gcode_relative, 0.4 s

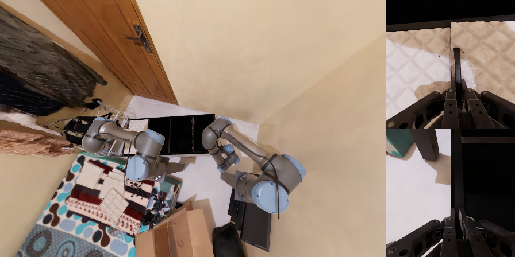R 229 -75 342, -10 49 -87, 98 20 0, 11. L 262 900 353, 16 -41 -90, -98 -20 -8, 11. Camera 71 -20 1598, 31 15 -94, 18 -98 -10

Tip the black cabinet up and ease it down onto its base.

T1 G91 G1 X0.0 Y0.0 Z0.0 A0.0 B0.0 C0.0 S10.2
T2 G91 G1 X-5.2 Y-0.7 Z18.7 A1.1 B-5.4 C0.0 S0.4
